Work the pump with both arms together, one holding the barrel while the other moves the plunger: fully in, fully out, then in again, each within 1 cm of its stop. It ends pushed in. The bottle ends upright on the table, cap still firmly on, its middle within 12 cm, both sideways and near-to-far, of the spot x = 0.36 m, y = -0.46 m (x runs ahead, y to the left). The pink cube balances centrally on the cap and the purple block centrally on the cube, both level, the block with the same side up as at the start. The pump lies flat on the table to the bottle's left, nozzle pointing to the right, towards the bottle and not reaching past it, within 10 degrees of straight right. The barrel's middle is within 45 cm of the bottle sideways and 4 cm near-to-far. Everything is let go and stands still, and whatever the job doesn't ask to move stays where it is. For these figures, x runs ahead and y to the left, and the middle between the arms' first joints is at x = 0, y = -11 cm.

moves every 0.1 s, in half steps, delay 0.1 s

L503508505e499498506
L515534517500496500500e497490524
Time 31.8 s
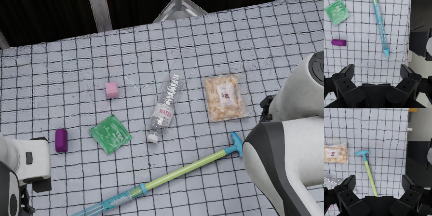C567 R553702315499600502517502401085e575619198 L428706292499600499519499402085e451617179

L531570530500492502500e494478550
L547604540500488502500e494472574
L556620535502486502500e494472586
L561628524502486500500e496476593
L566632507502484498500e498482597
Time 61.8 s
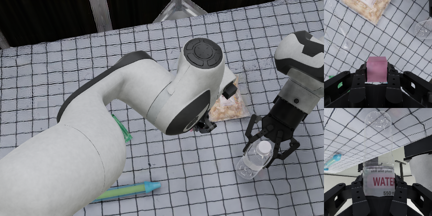C567 R556743318449552432580500440046e580625279 L515733340501600500564499423030e449622253

R500514500
R500512500 L514490490500508500490
R500510500 L528480483500514500490
R500510500500500500539 L542466471500518502490
R500510500500500500539 L547462468498520502490
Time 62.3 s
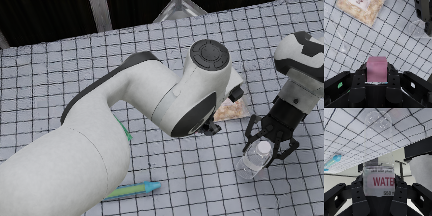C567 R555744318449552432580500440046e580625279 L520730336500600500556500417030e450621251

R500510500500500498539 L544466472498518500490
R504502503500500498531 L542468473500518500490
R505492507500500500522 L544466472500520502490
R507490507500500500514 L551460467500522502490
R505494505500500500506 L530474483498512500490
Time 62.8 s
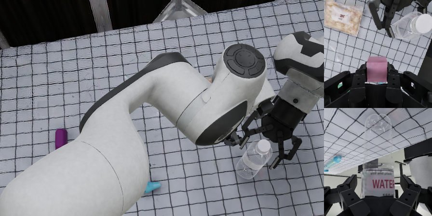C567 R556744319449553432580500440085e580626280 L533720328500600500539500408030e453619247

R508492510 L519482487498510500490
R513486515 L523480486498514500490
R531462539 L555460468500522500490
R544446555 L567448460500528502490
R542438557 L546462470500520502490
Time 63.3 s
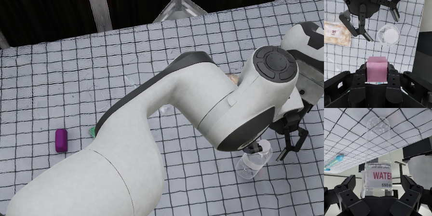C567 R560739325449553432580500440085e581626280 L542714323501600499525499403030e455619246

R531442543 L523480486500510502490
R524448533 L511492496500508500490
R517468519 L509494498
R518466522 L506494499
R518464524
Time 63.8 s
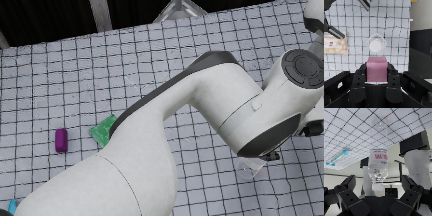C567 R567726334449553432580500440085e583628282 L548709319501600499516499401030e457619245

R523450531
R520460522
R513474515
R510480514
R512478512
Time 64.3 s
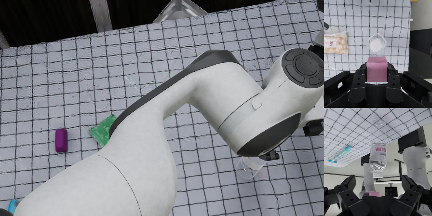C567 R572716340449553432580500440085e584629283 L547709319500600499516499401030e456619245

R509486508
R507492505
R505492505
R507486507
R507486507
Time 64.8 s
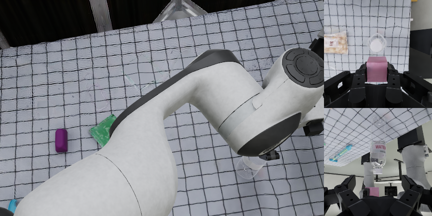C567 R573713342449553432580500440085e585630284 L548709319500600499516499401030e457619246

R507488507
R505492507
R504494503
hold
hold
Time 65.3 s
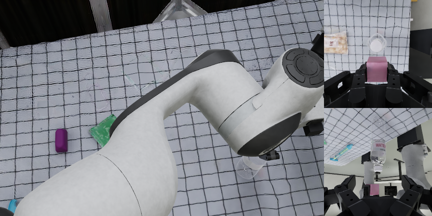C567 R574711343449553432580500440085e585630284 L548709319500600499516499401030e457619246

hold
L506504501
L509508504
L527520507
L539530511
L537532509
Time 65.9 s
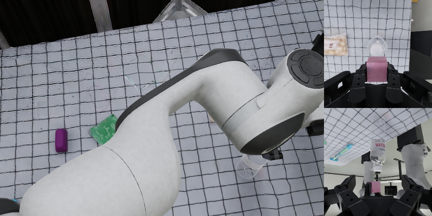C567 R574711343449553432580500440085e585630284 L552713320500600499516499401030e458621250

L521526508
L505516507
L502516502
L500516498
L500512500
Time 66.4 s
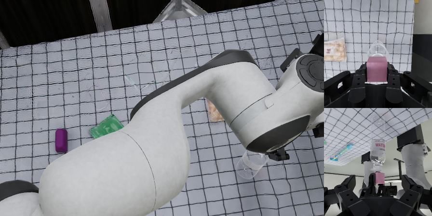C567 R574711343449553432580500440085e585630284 L555718321500600499516499401030e460625255

L500504500
hold
L502502500500500500530
L502502500500500500530
L502494500500500500530
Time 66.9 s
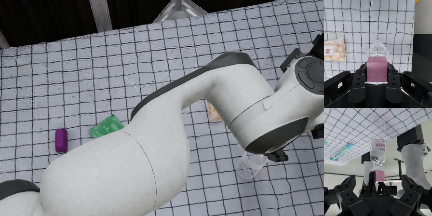C567 R574711343449553432580500440085e585630284 L555719321500600499516499401034e460625255

L500484500500500500523
L494454499500500500514
L491430496500502500505
L461424503500518500500
L436440506498532500500
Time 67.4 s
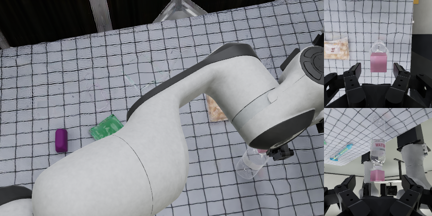C567 R574711343449553432580500440085e585630284 L553707322499600501510501401060e458622250

L421456509496534499500
L423458508498536500500
L445464500500528500500
L460474498500520500500
L482490497498510500500
